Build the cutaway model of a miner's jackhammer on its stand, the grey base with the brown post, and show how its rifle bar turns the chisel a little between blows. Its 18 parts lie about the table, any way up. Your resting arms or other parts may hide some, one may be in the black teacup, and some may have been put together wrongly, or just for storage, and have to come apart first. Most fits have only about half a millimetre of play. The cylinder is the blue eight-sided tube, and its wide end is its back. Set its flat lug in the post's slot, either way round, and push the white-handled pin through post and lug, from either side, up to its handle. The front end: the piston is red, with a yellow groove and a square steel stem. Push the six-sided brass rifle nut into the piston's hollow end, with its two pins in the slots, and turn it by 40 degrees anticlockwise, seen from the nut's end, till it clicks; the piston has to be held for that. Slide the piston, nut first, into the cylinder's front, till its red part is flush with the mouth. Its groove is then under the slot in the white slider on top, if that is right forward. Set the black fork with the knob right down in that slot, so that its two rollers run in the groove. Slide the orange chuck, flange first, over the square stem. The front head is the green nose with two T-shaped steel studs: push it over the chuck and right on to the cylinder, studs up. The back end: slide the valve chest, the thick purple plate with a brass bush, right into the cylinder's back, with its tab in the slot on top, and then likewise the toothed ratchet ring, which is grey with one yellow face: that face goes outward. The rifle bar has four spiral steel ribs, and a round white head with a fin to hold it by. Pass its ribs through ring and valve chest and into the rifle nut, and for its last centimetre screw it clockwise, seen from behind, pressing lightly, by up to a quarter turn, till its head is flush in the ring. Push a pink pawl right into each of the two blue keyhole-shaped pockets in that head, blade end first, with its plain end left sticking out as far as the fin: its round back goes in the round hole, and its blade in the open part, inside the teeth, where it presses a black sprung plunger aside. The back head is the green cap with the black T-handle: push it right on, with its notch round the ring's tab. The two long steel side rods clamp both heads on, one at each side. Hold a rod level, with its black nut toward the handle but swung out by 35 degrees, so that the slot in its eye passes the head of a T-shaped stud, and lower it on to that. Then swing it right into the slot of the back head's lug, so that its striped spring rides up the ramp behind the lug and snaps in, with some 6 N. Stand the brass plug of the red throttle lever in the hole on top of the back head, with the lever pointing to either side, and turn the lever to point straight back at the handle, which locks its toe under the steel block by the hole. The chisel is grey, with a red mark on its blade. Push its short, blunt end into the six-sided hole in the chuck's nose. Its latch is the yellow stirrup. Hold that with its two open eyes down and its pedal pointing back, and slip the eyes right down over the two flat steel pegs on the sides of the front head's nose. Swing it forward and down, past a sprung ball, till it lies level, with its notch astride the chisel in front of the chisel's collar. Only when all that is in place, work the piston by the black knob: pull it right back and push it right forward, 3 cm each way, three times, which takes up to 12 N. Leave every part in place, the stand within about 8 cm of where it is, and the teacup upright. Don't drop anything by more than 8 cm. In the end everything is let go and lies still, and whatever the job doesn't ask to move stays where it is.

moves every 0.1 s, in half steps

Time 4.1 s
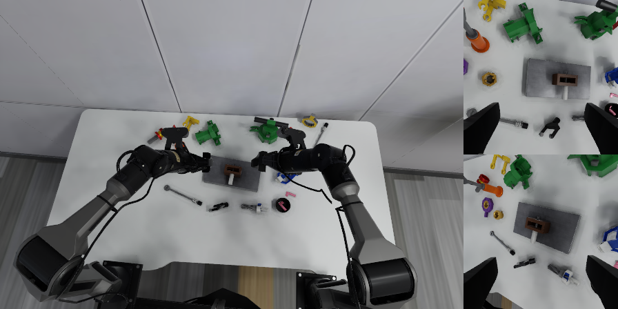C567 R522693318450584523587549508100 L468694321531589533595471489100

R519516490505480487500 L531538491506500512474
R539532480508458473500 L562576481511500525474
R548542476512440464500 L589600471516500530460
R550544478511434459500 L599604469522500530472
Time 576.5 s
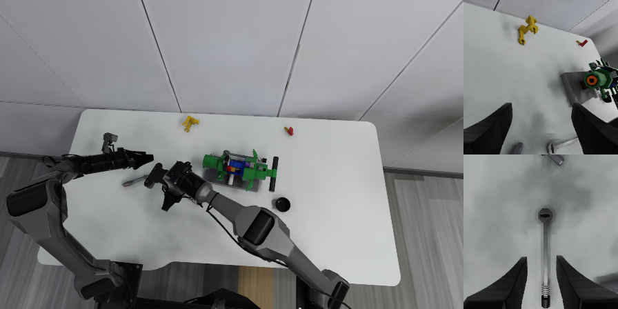C567 R448729305479598506541503591032 L422720336580548536560432457070

R500492502
R500492502
R500492500
R498492500
R500494500
R500494500
R500494500
R498494500
R500494500
R500494500
R500494500
R500494500
R500494500
R500494500
R500494500
R500494500
R498508502500500498487
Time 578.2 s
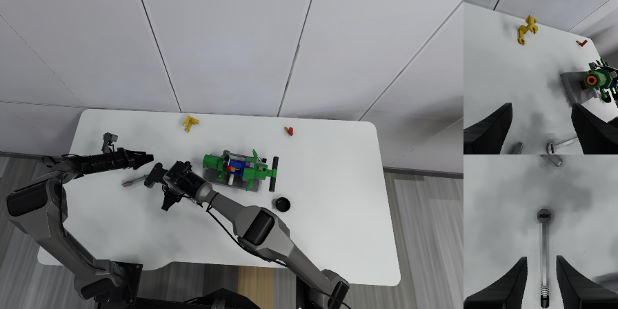C567 R448728306479597507541503591029 L423720336580548536560432457070

R497524505498500498487
R496536507499500496494
R497546505497502493500
R499544504497502493500
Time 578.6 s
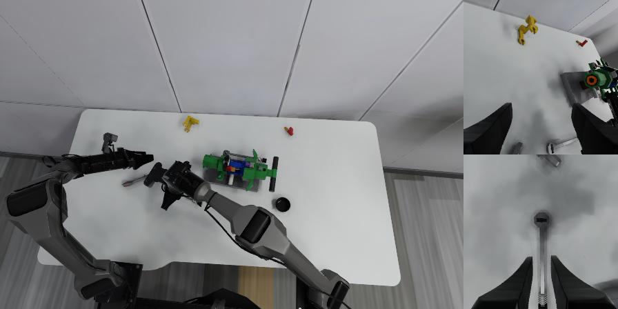C567 R447732307480598507542502591020 L423720336580548536560432457070

R500534502
R498528500
R498524500
R496526499
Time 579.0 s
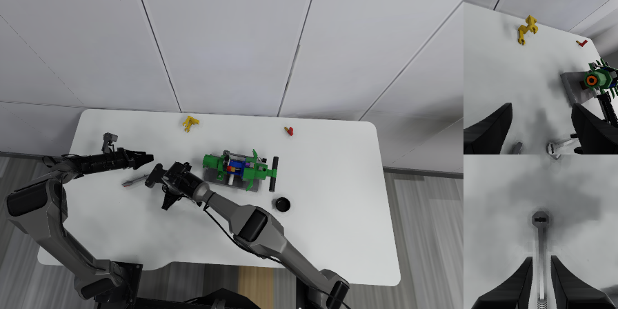C567 R447735307482598506542502591020 L423720336580548536560432457070

R496526501
R493526503
R493520503
R493514503
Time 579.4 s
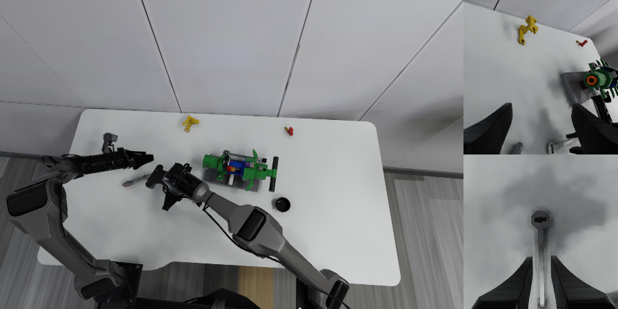C567 R447738307482598506542502591020 L423720336580548536560432457070

R494510501
R496510501
R496510501
R496510501
R496510501
R496510501
R496510501
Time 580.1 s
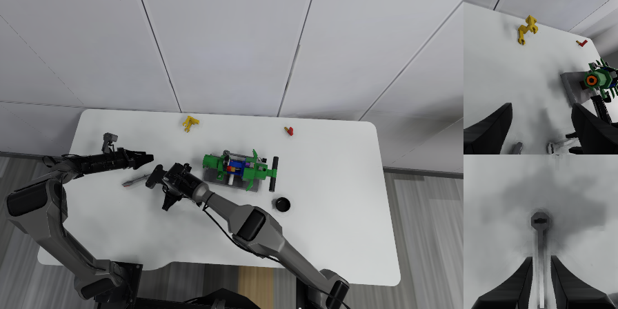C567 R447738307482598506542502591020 L423720336580548536560432457070

R496510499
R498510500
R498510500
R498510500
R498510500
R498510500
R498510500
R500510498
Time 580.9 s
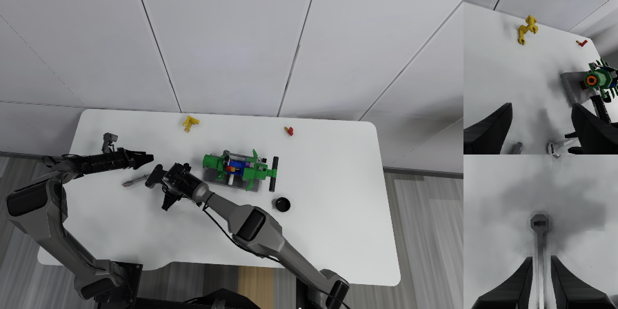C567 R447738308481598507542502591020 L423720336580548536560432457070

R500508498
R500506500
R500504500
hold
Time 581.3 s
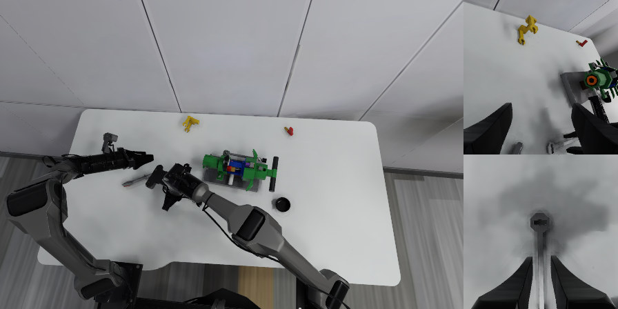C567 R447739308482598506542502591020 L423720336580548536560432457070

hold
R500504500
R500506500
R500510500
R500512500
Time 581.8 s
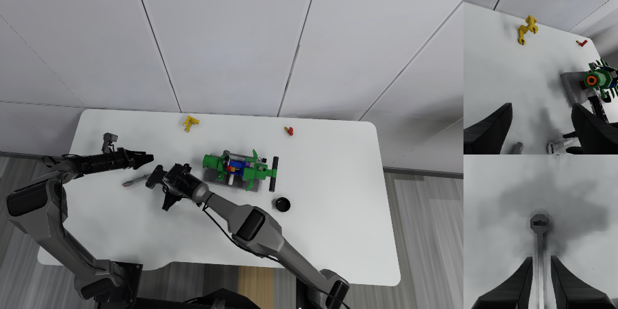C567 R447739308481598507542502591020 L423720336580548536560432457070

R500516500
R500516498
R500516498
R502514500
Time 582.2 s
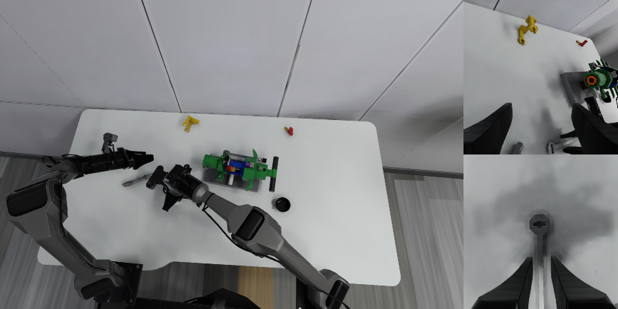C567 R446741308481598507542502591020 L423720336580548536560432457070

R502512500500500500480
R502510498498500500480
R503510497498498500494
R503510495498498498495
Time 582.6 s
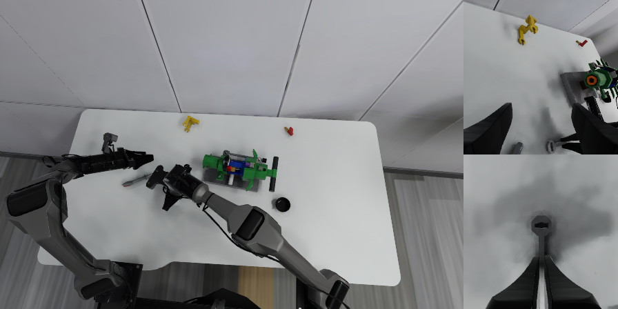C567 R446741308481598507542502591005 L423720336580548536560432457070

R503510495498500500495
R503510495498500500495
R500500500
R500500500500500500495
hold
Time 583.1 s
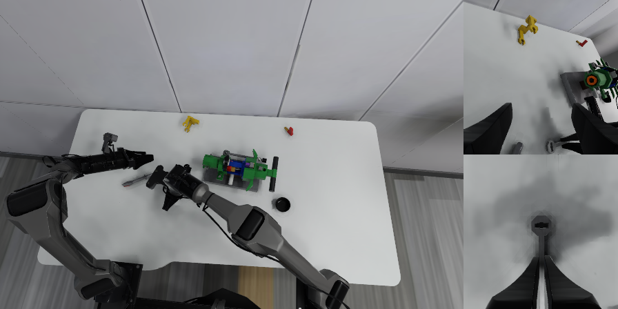C567 R446741308480598507542502591005 L423720336580548536560432457070

hold
hold
R505470497
R510440494496498499495
R546422498498508500495
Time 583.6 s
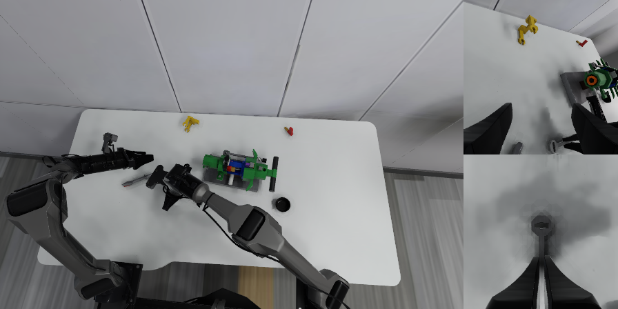C567 R448738308482598507543502590005 L423720336580548536560432457070

R579408505500516502495
R592418510503520505495
R585434513505522507495
R577448511505520507495
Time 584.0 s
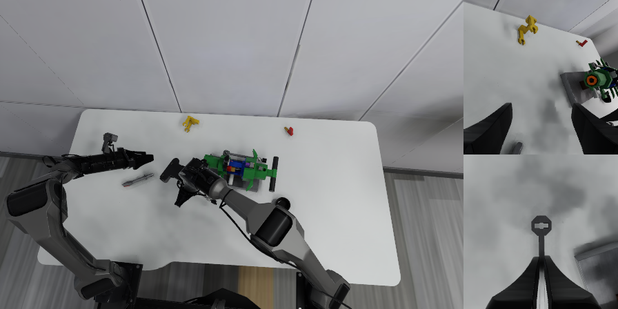C567 R462727308482598508552502586005 L423720336580548536560432457070

R554462508505514505495
R552462506505514505495
R560458505505516505495
R572454506505518505495
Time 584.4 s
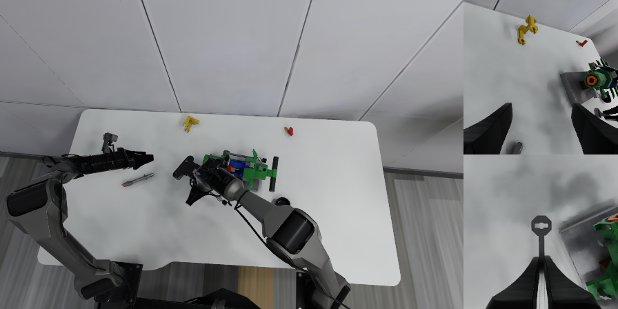C567 R473722308482598511558502581005 L423720336580548536560432457070

R556460508505514505495
R554462508505514505495
R552466506505512503495
R552466504505512503495
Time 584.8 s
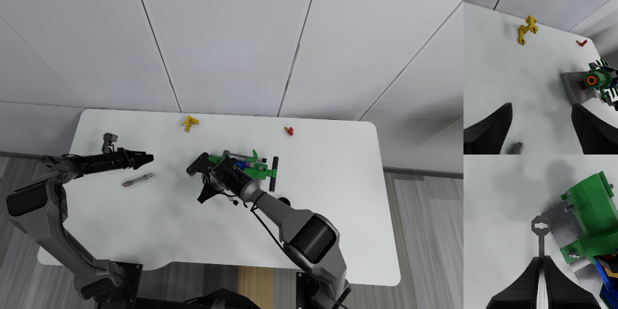C567 R481718309482597514564501577005 L423720336580548536560432457070

R546468504505512503495
R538472504503510503495
R526478504503508503495
R520488504503506503495
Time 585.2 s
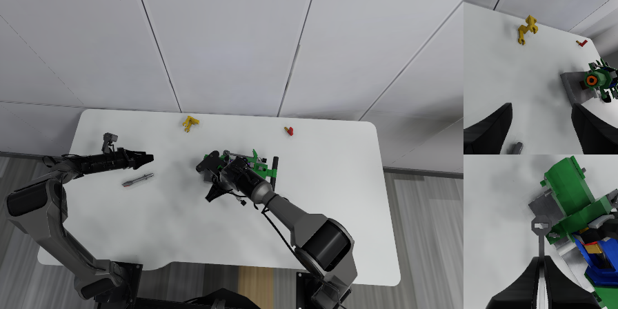C567 R489715309482597516568500573005 L423720336580548536560432457070

R518494504503504503495
R518496504503504503495
R516496504
R513496505503504503495
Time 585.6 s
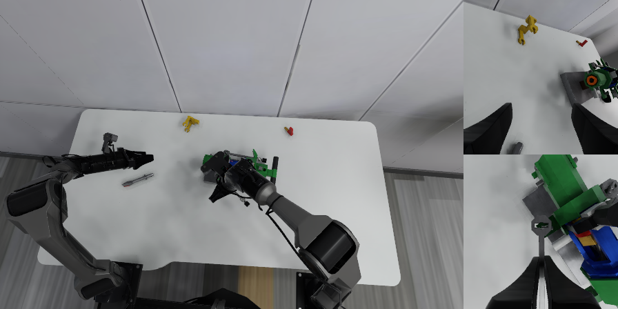C567 R491716309482597517570500572005 L423720336580548536560432457070

R513498505
R511496505
R505492503
R501490504
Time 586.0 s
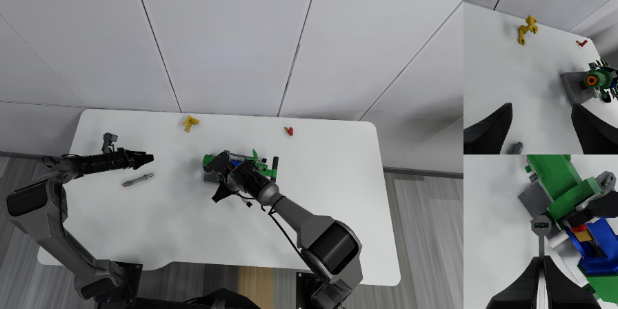C567 R493717309482597517571500571005 L423720336580548536560432457070

R499488504
R499488504
R500488502
R500490502
R499488504
R497490503
R499490504
R497488503
R497488503
R499490504
R497488503
R497488503
R499488504
R497488503
R497488503
R499490504
R497490503
R497488503
R497488503
R497488503
R499488504
R497490503
R499490504
R499492504
R497492503
R498490502
R498490502
R498492502
R498492502
R497492503
R498492502
R498492502
R498492502
R498492502
R498492502
R498494502
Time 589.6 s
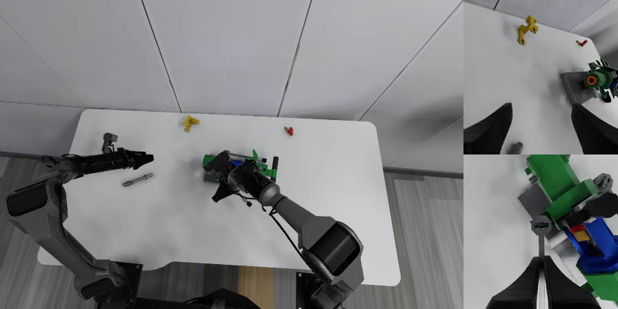C567 R493716309482597518571500571005 L423720336580548536560432457070

R500496502
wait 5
R498500502500502500495
R498502500
R498506500500504500495
R498508500
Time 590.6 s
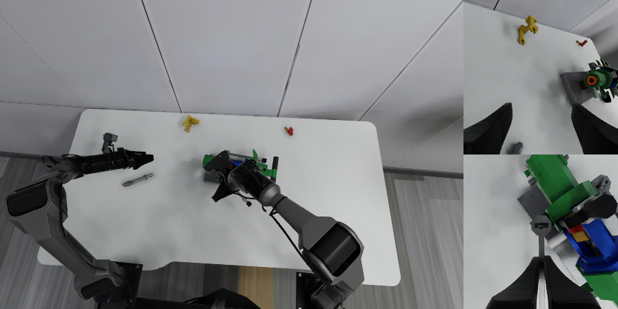C567 R493716309481596519572500570005 L423720336580548536560432457070

R498510498500506500495
R501512496
R499514494498504498495
R499514494498504498495
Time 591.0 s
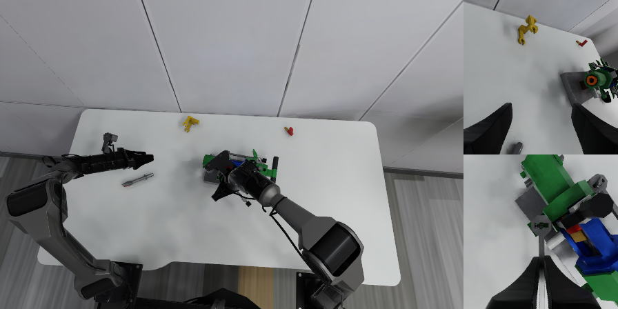C567 R493716310481596520574500568005 L423720336580548536560432457070

R497512493
R499512494
R499512494
R499512494
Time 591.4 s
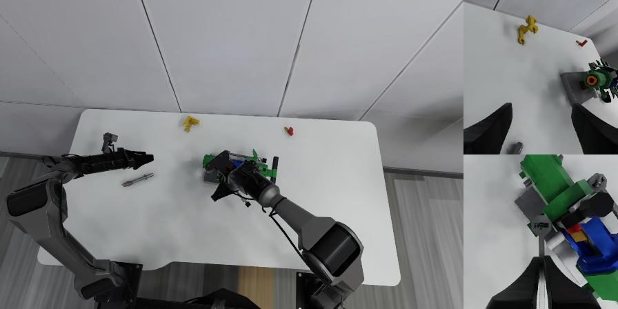C567 R493716310482596520574500567005 L423720336580548536560432457070

R499512494
R499510494
R499510494
R499510496
R499510496
R501510496
R499510496
R499510496
R499510496
R501510496
R501510496
R501508496
R500508498
R500508498
R500508498
R500508498
R500508498
R500506498
R500504498
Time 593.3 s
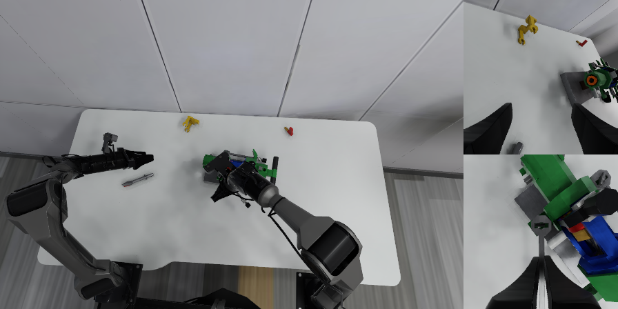C567 R493717309482596520574500567005 L423720336580548536560432457070

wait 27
R498500500
hold
R496500499
hold
hold
hold
hold
hold
hold
hold
hold
hold
hold
hold
R498500502
hold
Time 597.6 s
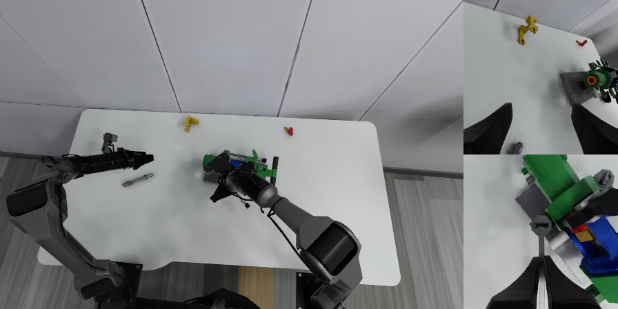C567 R493718309483596520574500567005 L423720336580548536560432457070

hold
R500502500
R500502500
R500504500
R500504500
R500506500
R500506500
R500508498
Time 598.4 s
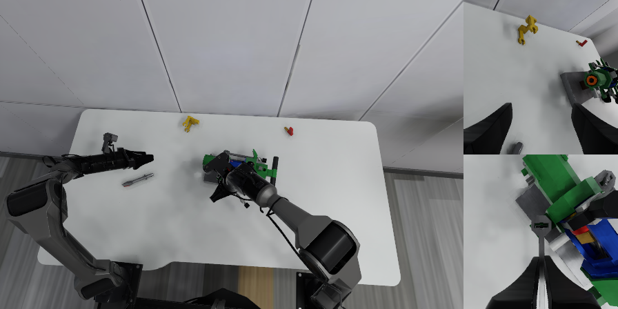C567 R492718309482596520574500567005 L423720336580548536560432457070

R500508498
R502510498
R503512497
R503514497
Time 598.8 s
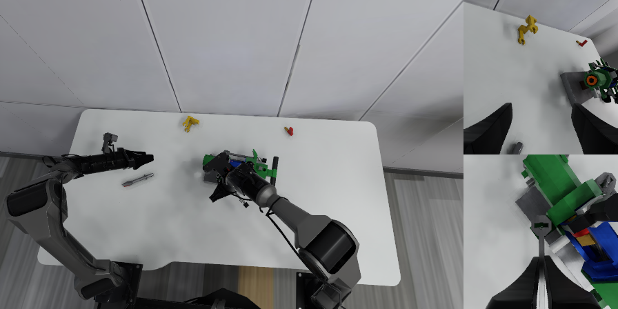C567 R492719310482596520574500567005 L423720336580548536560432457070

R505516495
R505518495
R506520493
R508520492
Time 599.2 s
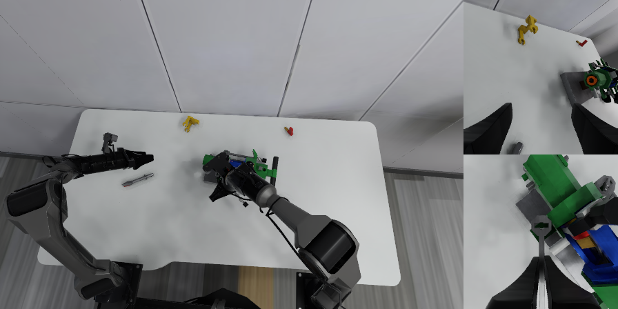C567 R491719310481596521574500567005 L423720336580548536560432457070

R508518492495500495495
R500500500500500500495
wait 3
R502500498
R500498498
R503498497
R505498495498500498495
R508498494
R508498492497500497495
R510498490495500495495
R513496489495500495495
R511496488495500495495
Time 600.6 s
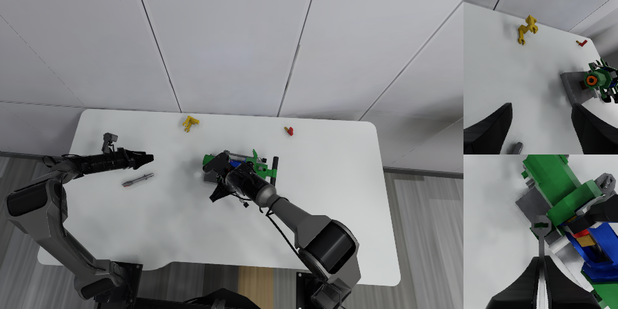C567 R492719310482596521574500567005 L423720336580548536560432457070

R508498492
R508498492
R508498494
R508498494
R508498494
R508498494
R508498494
R508498494
R505498495
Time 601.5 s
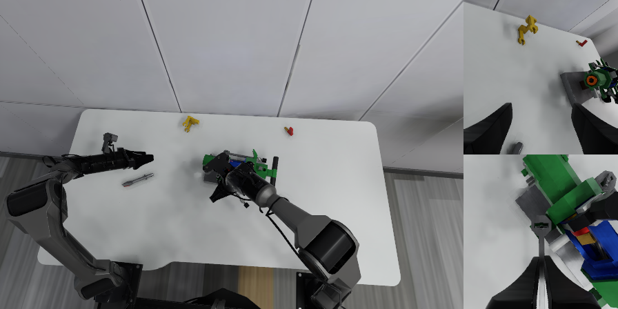C567 R492719309483596520574499567005 L423720336580548536560432457070

R505498497
hold
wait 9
R500502500
hold
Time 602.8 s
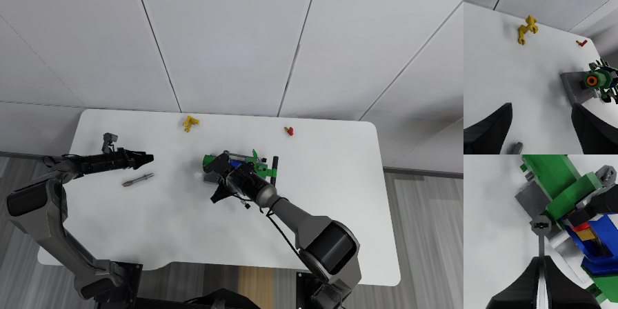C567 R493718309484597519574499567005 L423720336580548536560432457070

R498502500
R500504502
R500504502
R498506502
R498506500
R498506502
R500508502
R500508500
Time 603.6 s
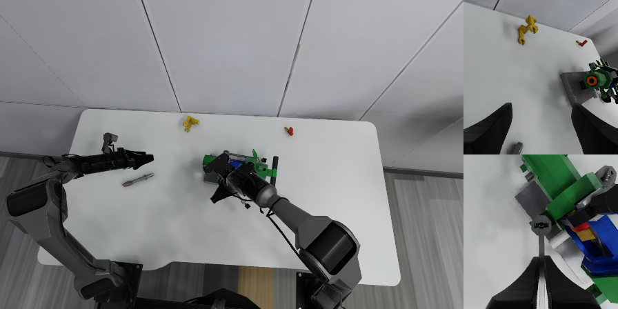C567 R493719309484597519574499567005 L423720336580548536560432457070

R500508500
R500508500
R500508500
R500506500
R500506500
R500506500
R500506500
R500506500
R500506500
R500506500
R500504500
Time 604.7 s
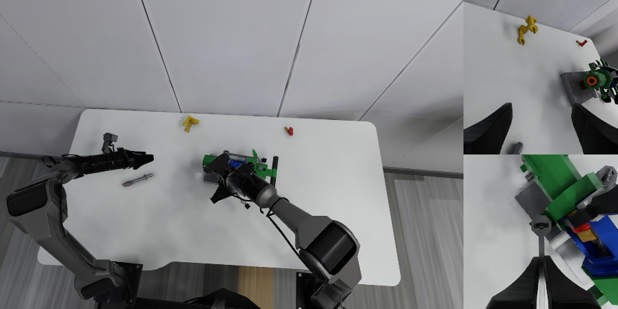C567 R493719309483597519574499567005 L423720336580548536560432457070

R500504500
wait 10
R500502498
hold
R500504498
R500506498
R500508500498500500495
R500508500
R500506498497500497495
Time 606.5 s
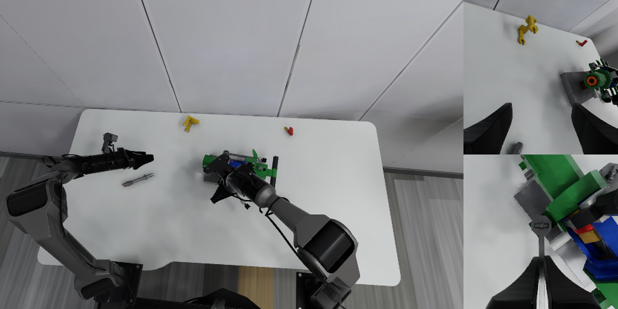C567 R493721309484597519574499567005 L423720336580548536560432457070

R500504498
hold
R500500500
hold
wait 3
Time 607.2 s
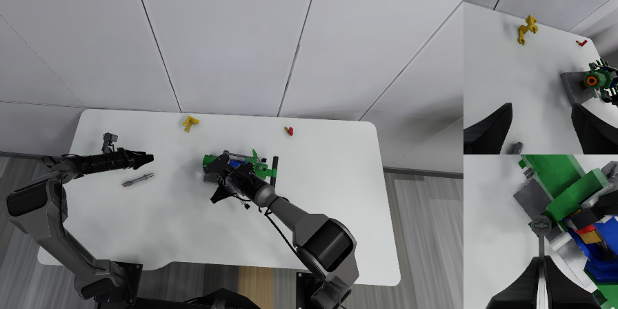C567 R493721309484597518574499567005 L423720336580548536560432457070

R502500500498492500495
R503500503498484500495
R505500505498474498495
R506498508498468498495
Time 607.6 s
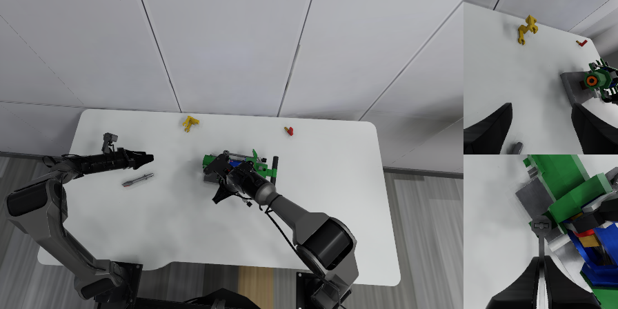C567 R494721310484597517567498574005 L423720336580548536560432457070

R506498508498464498495
R506500508498464500495
R505500505498468500495
R503500505498470502495
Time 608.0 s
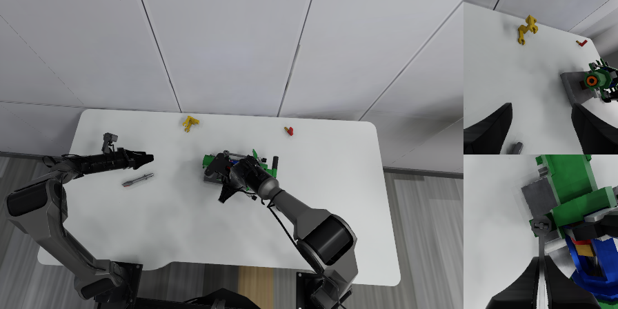C567 R495721311482598513552498586005 L423720336580548536560432457070

R503500505498474502495
R501500504498474502495
R501500504498476500495
R501500504500474500495
